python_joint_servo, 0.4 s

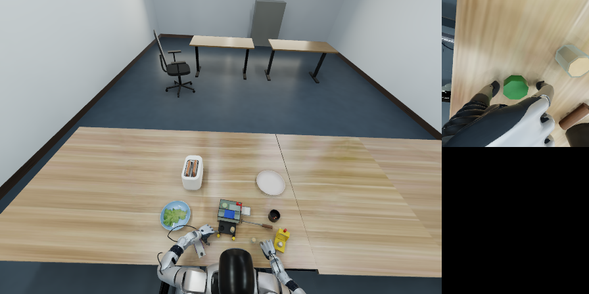R joints 27 -59 24 -21 -69 17 1, 186 -224 14, 13 -17 -98, 92 38 6, 50, tips 10 68 137, 11 133 135, -5 80 89, -20 82 88, -33 86 82. L joints -15 51 -39 10 30 -29 -10, 223 97 17, -30 -37 -88, 77 -63 1, 70, tips -11 59 136, -15 147 129, 7 81 87, 20 83 85, 34 87 79. Camera -50 65 1147, 68 1 -74, 6 -100 3
right.servo_j([0.475, -1.036, 0.419, -0.369, -1.210, 0.301, 0.022])
right.gripper.move(0.050)
right.move_thumb(0.010, 0.068, 0.137)
right.move_index(0.011, 0.133, 0.135)
right.move_middle(-0.005, 0.080, 0.089)
right.move_ring(-0.020, 0.082, 0.088)
right.move_little(-0.033, 0.086, 0.082)
left.servo_j([-0.255, 0.888, -0.682, 0.168, 0.525, -0.504, -0.170])
left.gripper.move(0.070)
left.move_thumb(-0.011, 0.059, 0.136)
left.move_index(-0.015, 0.147, 0.129)
left.move_middle(0.007, 0.081, 0.087)
left.move_ring(0.020, 0.083, 0.085)
left.move_little(0.034, 0.087, 0.079)

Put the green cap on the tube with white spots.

right.servo_j([0.471, -1.034, 0.423, -0.352, -1.206, 0.291, 0.006])
right.gripper.move(0.010)
right.move_thumb(0.008, 0.075, 0.135)
right.move_index(0.008, 0.123, 0.135)
left.gripper.move(0.072)
left.move_index(-0.014, 0.146, 0.129)
